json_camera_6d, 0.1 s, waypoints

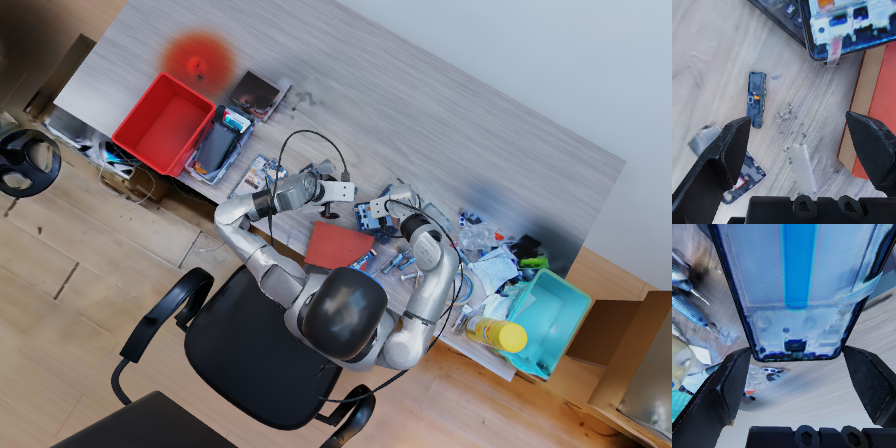R 196 -38 1162, 28 12 95, -12 -98 16, 73. L 3 -61 1182, 48 16 86, -6 99 -15, 75. Camera 1218, 0 -15 -99
{"right": {"position": [0.196, -0.038, 1.162], "rotation": [-0.953, 0.158, 0.258, -0.119, -0.980, 0.160], "gripper": 0.073}, "left": {"position": [0.003, -0.061, 1.182], "rotation": [0.877, -0.024, -0.480, -0.056, 0.987, -0.151], "gripper": 0.075}}

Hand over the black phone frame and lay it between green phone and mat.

{"right": {"position": [0.190, -0.039, 1.161], "rotation": [-0.957, 0.082, 0.278, -0.039, -0.987, 0.155], "gripper": 0.058}, "left": {"position": [0.004, -0.051, 1.167], "rotation": [0.828, -0.053, -0.559, -0.041, 0.987, -0.153], "gripper": 0.075}}
